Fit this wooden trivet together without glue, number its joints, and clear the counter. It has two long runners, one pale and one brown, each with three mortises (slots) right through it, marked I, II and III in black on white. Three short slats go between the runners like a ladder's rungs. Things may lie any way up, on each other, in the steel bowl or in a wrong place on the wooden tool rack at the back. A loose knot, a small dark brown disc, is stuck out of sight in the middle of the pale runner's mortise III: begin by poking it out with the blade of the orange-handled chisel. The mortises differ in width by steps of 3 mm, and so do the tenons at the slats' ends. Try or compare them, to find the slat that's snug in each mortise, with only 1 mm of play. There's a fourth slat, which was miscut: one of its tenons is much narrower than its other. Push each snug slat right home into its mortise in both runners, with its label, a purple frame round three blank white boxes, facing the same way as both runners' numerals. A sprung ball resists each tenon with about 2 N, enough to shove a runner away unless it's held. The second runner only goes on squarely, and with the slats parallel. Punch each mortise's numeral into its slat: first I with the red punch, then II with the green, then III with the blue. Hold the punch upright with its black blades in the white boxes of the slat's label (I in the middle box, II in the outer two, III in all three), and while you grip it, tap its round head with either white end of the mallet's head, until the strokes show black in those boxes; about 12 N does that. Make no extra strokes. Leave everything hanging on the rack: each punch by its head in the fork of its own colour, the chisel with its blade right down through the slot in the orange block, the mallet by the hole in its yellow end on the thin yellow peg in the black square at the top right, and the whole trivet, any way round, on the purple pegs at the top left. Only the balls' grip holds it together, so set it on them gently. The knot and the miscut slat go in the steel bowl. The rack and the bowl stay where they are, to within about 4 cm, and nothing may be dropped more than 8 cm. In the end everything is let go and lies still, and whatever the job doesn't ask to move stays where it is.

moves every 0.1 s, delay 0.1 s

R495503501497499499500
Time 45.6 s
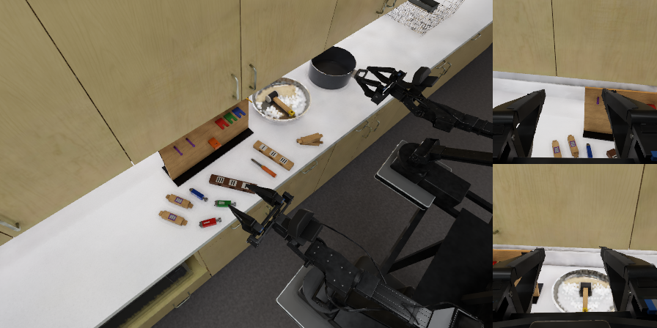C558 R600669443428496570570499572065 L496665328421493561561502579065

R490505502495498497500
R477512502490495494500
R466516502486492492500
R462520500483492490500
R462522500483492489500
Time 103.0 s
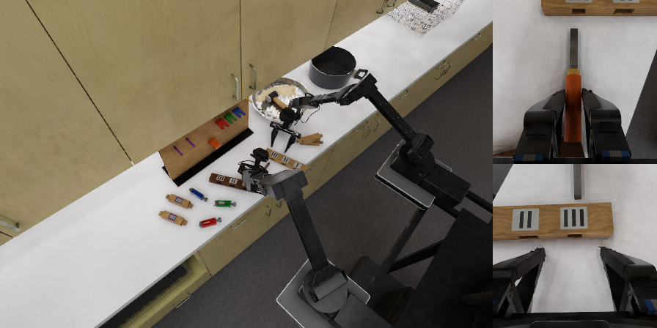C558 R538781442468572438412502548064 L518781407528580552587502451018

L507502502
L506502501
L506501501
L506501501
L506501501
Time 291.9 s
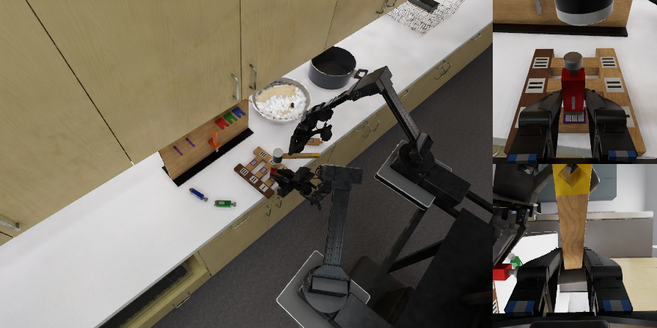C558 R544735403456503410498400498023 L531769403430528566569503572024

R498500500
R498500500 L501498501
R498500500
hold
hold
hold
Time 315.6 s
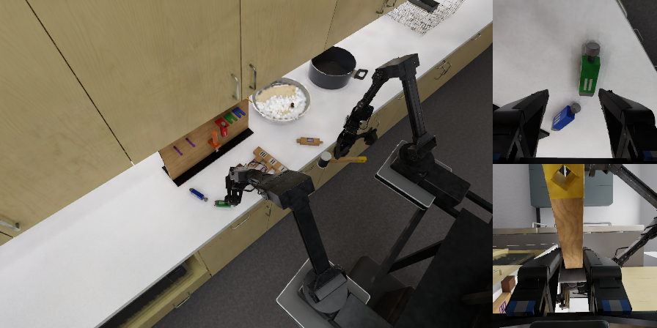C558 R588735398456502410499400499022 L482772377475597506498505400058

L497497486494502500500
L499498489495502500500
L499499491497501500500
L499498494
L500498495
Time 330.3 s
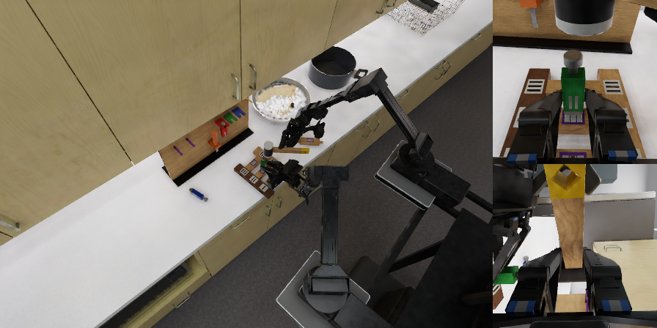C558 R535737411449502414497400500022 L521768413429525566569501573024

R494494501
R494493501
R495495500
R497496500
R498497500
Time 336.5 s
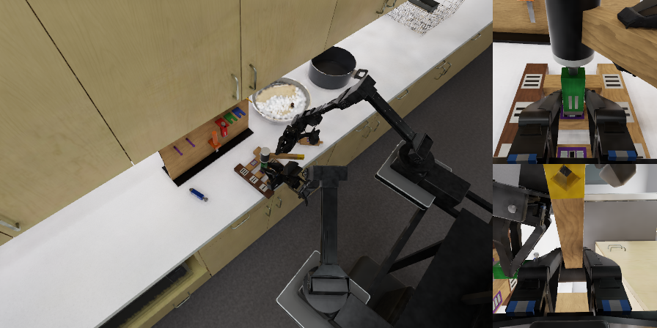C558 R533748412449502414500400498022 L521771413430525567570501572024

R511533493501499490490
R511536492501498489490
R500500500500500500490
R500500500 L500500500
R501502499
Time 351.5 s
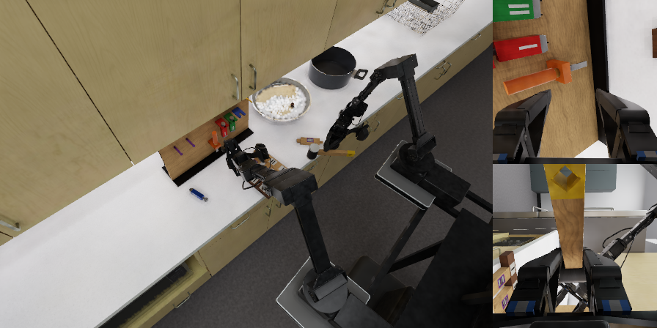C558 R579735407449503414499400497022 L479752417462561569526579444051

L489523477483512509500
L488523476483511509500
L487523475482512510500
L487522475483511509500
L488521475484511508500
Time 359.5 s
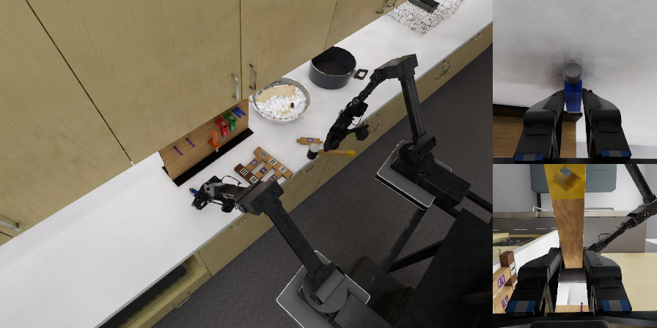C558 R579735407449503414499400497022 L450782383459587526445499417018

L500500500500500500490
L499499500500500500490
hold
hold
hold
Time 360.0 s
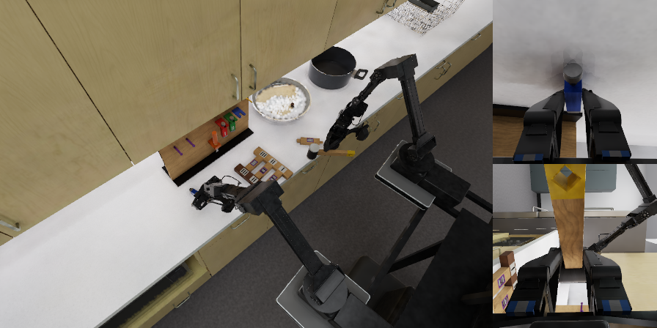C558 R579735407449503414499400497022 L450782383459587526445500417018

hold
L500493501
L500486501
L500475501501499500490
L500464501501498500490
L502462502502493497490
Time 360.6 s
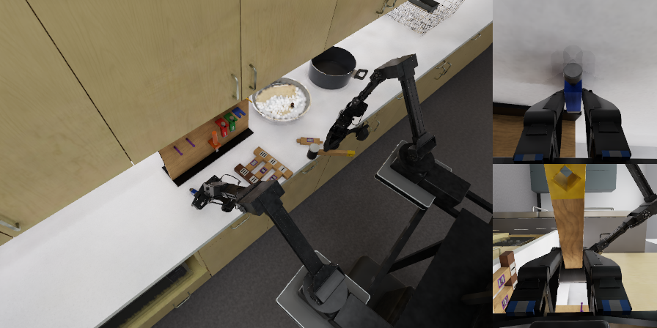C558 R579735407449503414499400497022 L450780383460588525445499416018

L505467501503489494490
L511474503504485490490
L514477505505483489490
L516479507506483488490
L517476512506484488490
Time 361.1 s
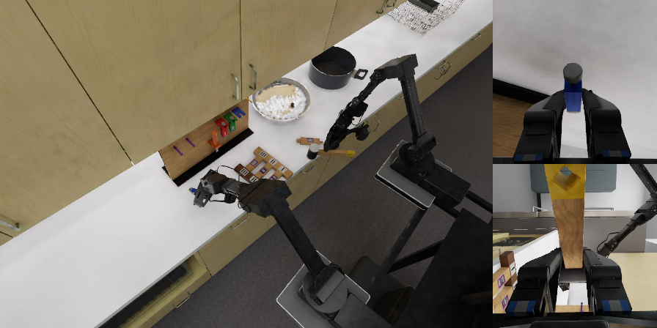C558 R579735407449503414499400497022 L453772381467592520464507407018

L520475514506484487490
L523473516507484486490
L526472518507484485490
L528471519507485484490
L530469521508486483490
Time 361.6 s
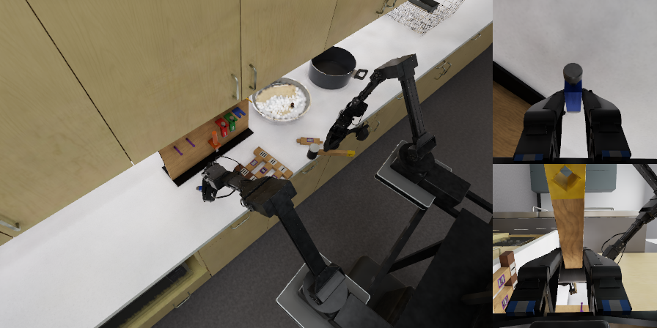C558 R579735407449503414499400497022 L463766383484597519492518402018

L532468523508486483490
L533466524508487482490
L535466526508488481490
L536474528508489481490
L536483529508490481490
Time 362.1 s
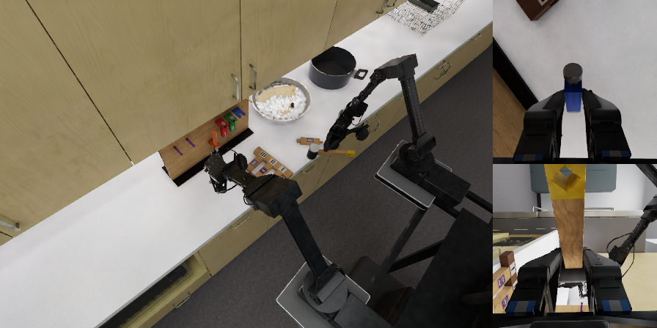C558 R579735407449503414499400497022 L476758390507596526519524405018

L537493530508491480490
L538503531508491479490
L537511530507491478490
L537512529507491477490
L535509529507491477490
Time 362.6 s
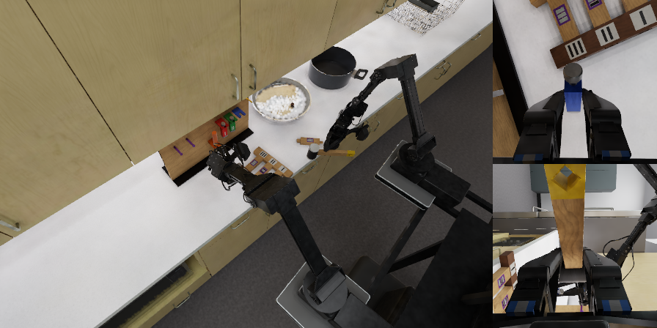C558 R579735407449503414499400497022 L489757401529588538539526412018

L535507529507490477490
L532505528507491478490
L531503528506491479490
R492502502500501500490 L529501528507491478490
R483504506501503500490 L528500528507491478490
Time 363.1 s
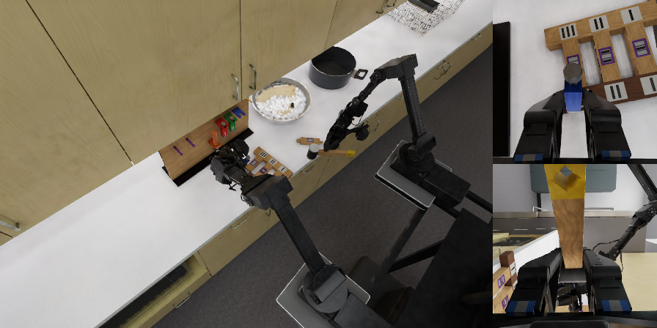C558 R578735407449503414499400497022 L501761411548571552558518421018

R471507509502505499490 L524499526507492479490
R463509510503506499490 L521499524506493481490
R468507507502505499490 L517499518505495486490
R467506507502505499490 L512501513504497490490
R462505509502506500490 L510504510503498493490
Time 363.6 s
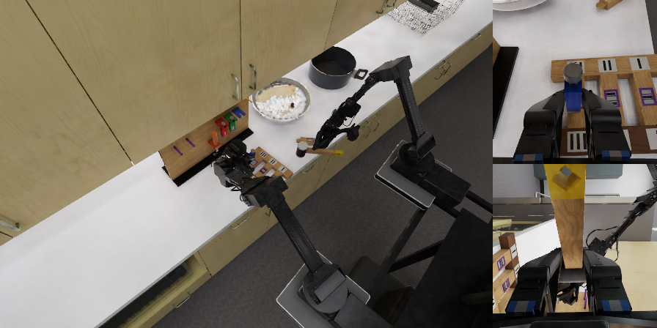C558 R567738411443506418497400495022 L508762419557553563570508429018

R459504509502507500490 L508507508502498494490
R457502508501507500490 L507505507502499496490
R457501508501507500490 L507504506
R457500508501507501490 L507503505
R457498506500507501490 L507502504
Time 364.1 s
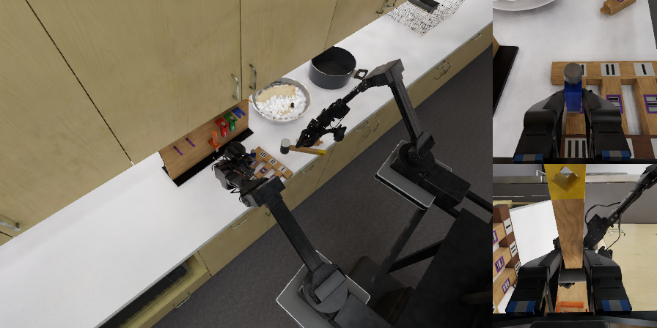C558 R551739415435508425495400493022 L509765421558549565573505431018

R455495505499507501490 L507499504
R456494505499507502490 L506497505
R471496503500505502490 L506498504
R474494503499504502490 L507498504
R474493504499505502490 L507498504
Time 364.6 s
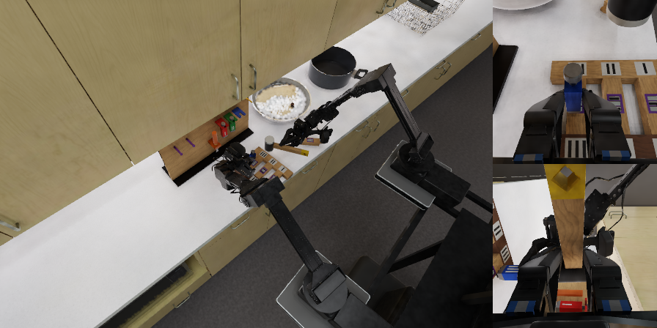C558 R536739416428507431495400495022 L509766421558549565573505431018

R474493502499504502490 L506498503
R477493500499503502490 L503499502
R481494500499503501490 L501498501
R483494501499503501490
R485494500
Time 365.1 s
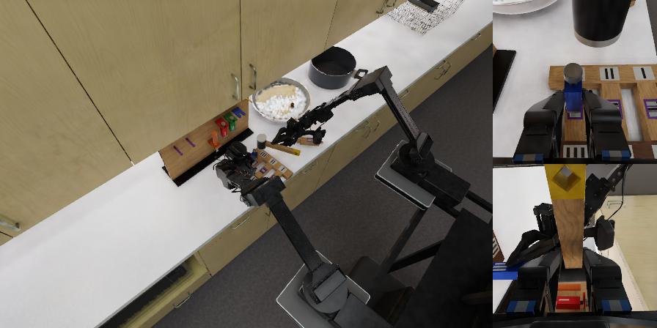C558 R528737417425505434496400498022 L511765422559548565572505431018

R486494500500502502490
R487494500
R487494500499502502490
R488493500
R490494500
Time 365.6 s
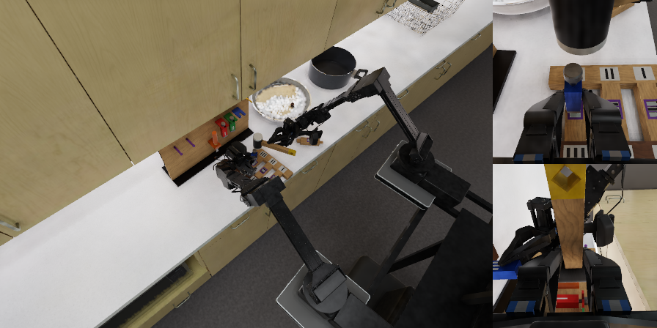C558 R524737417423503436496400499022 L511765422559548565572505431018

R493495500
R495496500
R495495500
R495495500
R495495500
R496496500
R498497500
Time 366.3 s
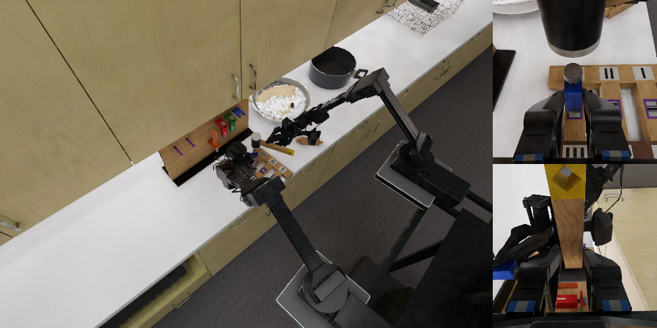C558 R522736417423503437497400499022 L511766422559548565572505431018

R499497501
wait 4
L500501501
L500502501
L500504502499500501490
L499506501
L499507502
L500508502
L501508501
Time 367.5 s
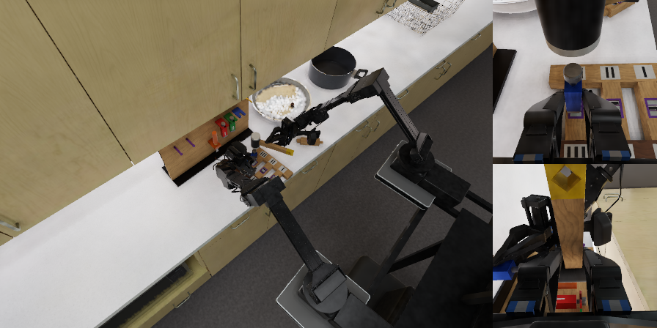C558 R522736417423503437497400499022 L510766422559548565572506431018

L501507501
L501506501
L501506501
L501506500
L502504501
L502503501
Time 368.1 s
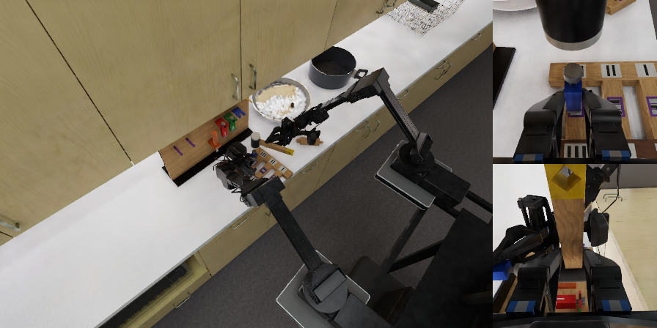C558 R522736417423502437497400499022 L510767422558549565572506431018

hold
hold
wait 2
R499505500 L499500499
R499509500 L500501500
R499513500 L500502500
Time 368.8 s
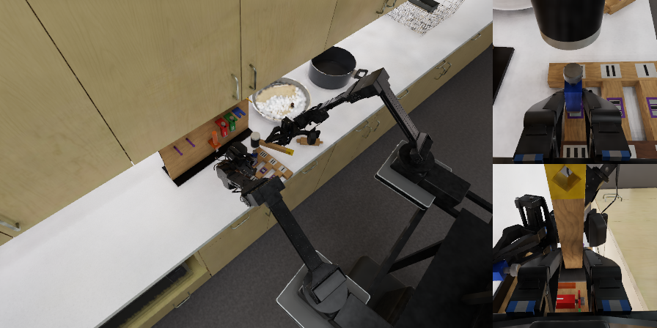C558 R522735418423502437498400499022 L511768422559549564572505431018

R500517499 L499502499
R500517499 L499501500
R500515498
R500515498 L498501500
R500516497 L499502500
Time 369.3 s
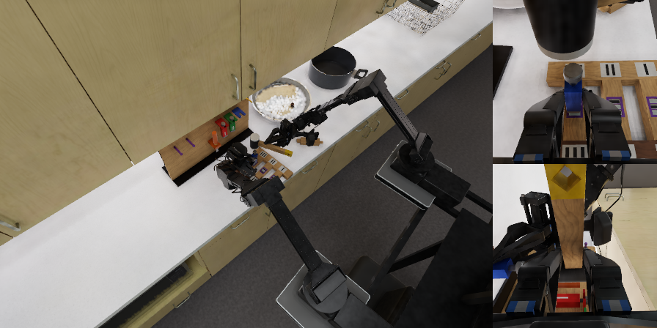C558 R521739418422502437498400498022 L511769422559549564572505431018

R500515497
R501512497
R501509496 L499502500
R501507497
R501507497
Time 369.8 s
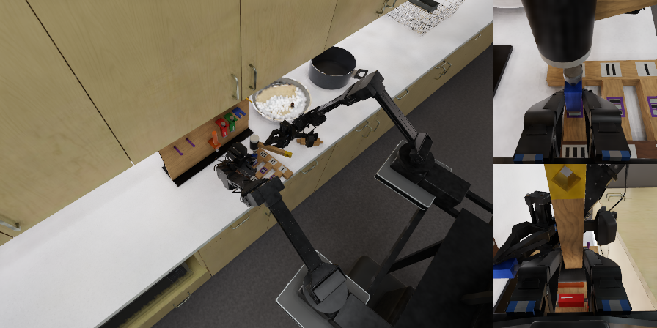C558 R521741418422502437498400498022 L511769422559549565572505431018

R501507497
R501506497
R500503499
hold
hold
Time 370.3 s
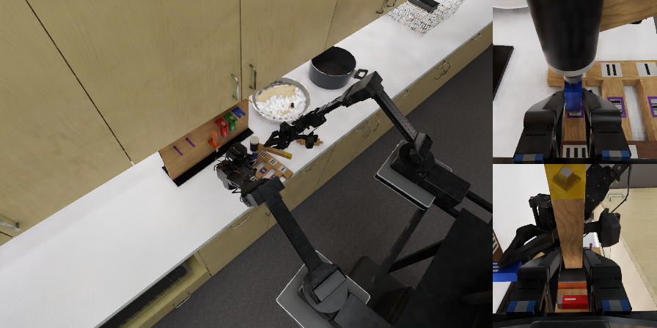C558 R521742417423502437498400499022 L511769422559549565572505431018

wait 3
R501504501
R502508501
R501509500
R501508502
R501508501
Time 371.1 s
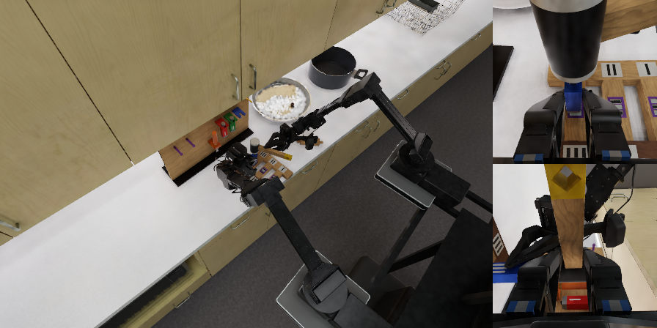C558 R521745417423502437497400499022 L511769422559549565572505431018

R501509501
R502510501500500499490
R503511501
R503511500500500497490
R505513499500500496490
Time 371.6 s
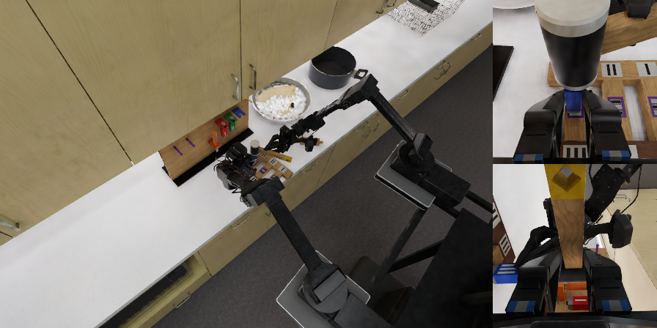C558 R522748417423502436498400499022 L511769422559549565572505431018

R506516498500500495490
R507519498500500494490
R508522497500500493490
R509525496500500493490
R509527496499500492490
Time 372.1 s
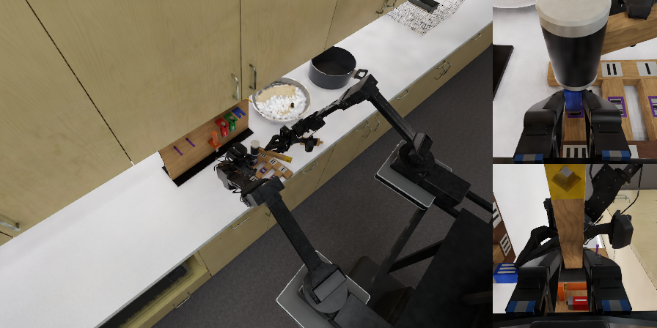C558 R522748417423502436498400498022 L511769422559549565572505431018

R510530495499500491490
R511533494499500490490
R513536494499500489490
R514539494498500488490
R515542492498499486490
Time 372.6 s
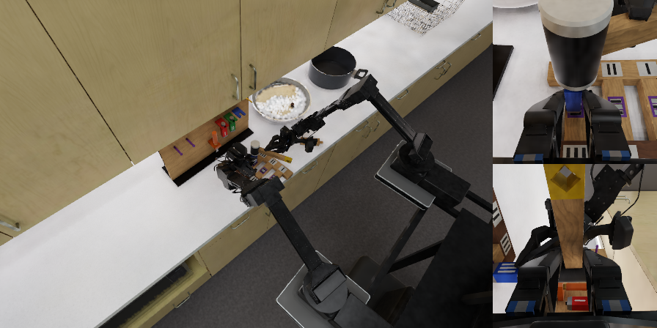C558 R522748417423503436499400497022 L511769422559549565572505431018

R500500500500500500490
hold
R502502500
R502504499
R502496499
R502488500
R501479499 L500498500
R501474500 L500496500
R500475501 L500496500
R500476500 L501489502
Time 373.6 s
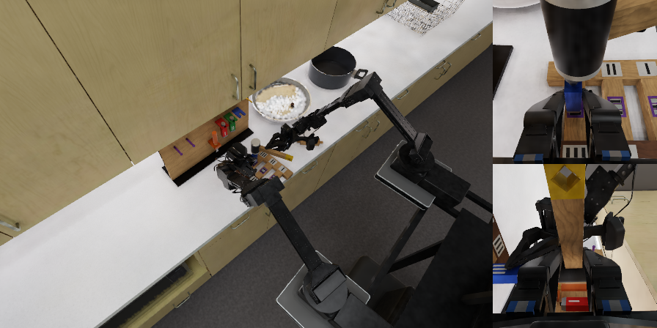C558 R522744416423503436498400498022 L511769422559549565572505431018

R501476501 L502482504
R501479501 L503480506
R501484500 L503476509
R501490500 L503476510
R500494500 L501479509503500501490
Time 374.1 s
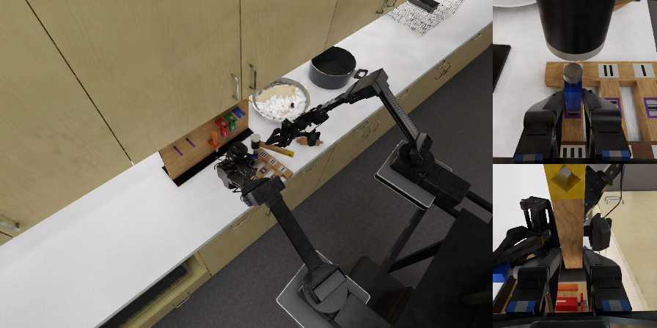C558 R522737416423503436498400497022 L512767422559550563572503430018

R501495501 L500483507
R501495500 L500483507
R501495500 L499483506
R500496500 L499484506
R500496501 L499487505
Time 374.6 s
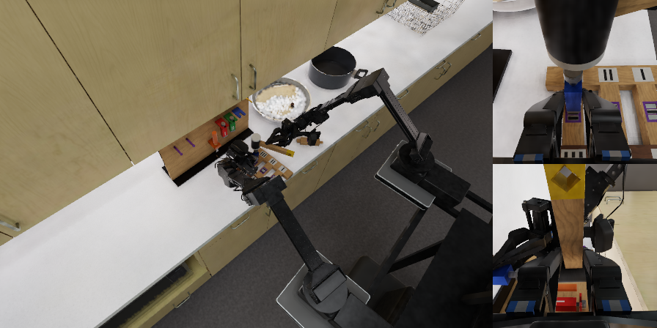C558 R522736416423503436498400497022 L512766423559550564572504430018

R500498500 L501493503
L500496502
L501498501
hold
hold
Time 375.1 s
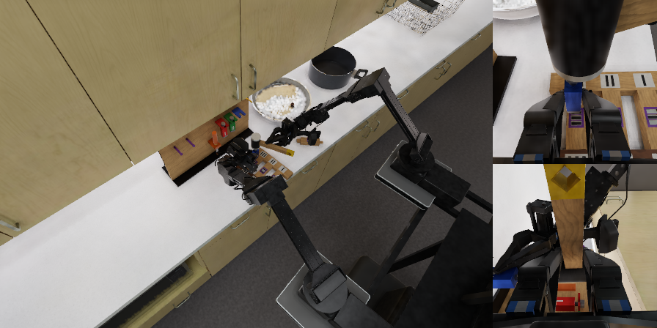C558 R522735416423504436498400497022 L512763424559549564572505431018

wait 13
R509502503
R518505504501500499490
R530506505 L500497504499497501490
R538506507502500499490 L502494508498494502490
R532505507 L503493509498494501490
R533504503 L504491510498492501490
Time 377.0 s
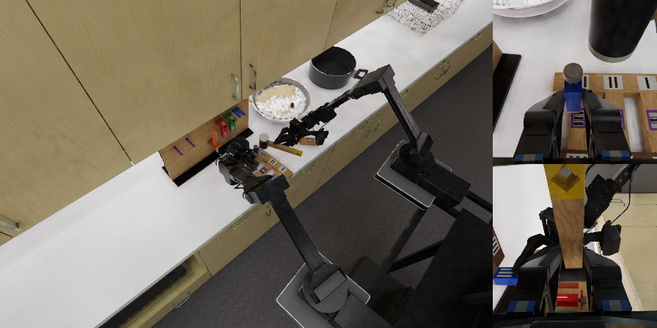C558 R533737418423506436496400496022 L512762426554551567575505434018

R537504499 L504490511497489502490
R541504498500499499490 L504487512497488502490
R542502498 L504485512497487502490
R543500495 L505486511496485502490
R543499493 L503487510496485502490
